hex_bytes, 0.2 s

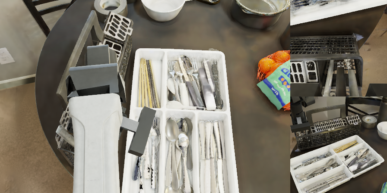R -159 557 250, -26 96 10, -28 3 -96, 19. Camera 759, -1 87 50, 100 1 0

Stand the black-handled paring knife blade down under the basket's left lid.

7AA80E8307E889C7B1FFF
